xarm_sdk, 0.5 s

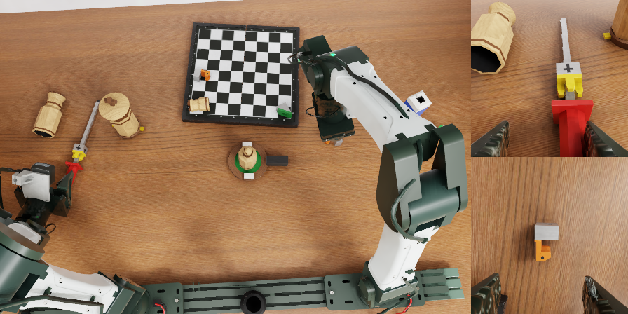R 347 -198 90, 0 -26 -97, -100 -9 3, 55. L 287 429 39, 89 -16 -42, -22 -97 -9, 51. Camera 8 26 895, 33 0 -94, -5 -100 -1
right.set_servo_cartesian([346.8, -198.0, 90.4, 178.5, -14.8, -84.7])
right.set_gripper_position(501)
left.set_servo_cartesian([286.7, 428.7, 38.8, -168.1, -64.7, -23.4])
left.set_gripper_position(467)

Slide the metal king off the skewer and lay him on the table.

right.set_servo_cartesian([346.9, -196.2, 101.6, 179.8, -14.0, -85.1])
right.set_gripper_position(510)
left.set_servo_cartesian([278.1, 413.5, 37.8, -181.2, -69.3, -12.3])
left.set_gripper_position(470)
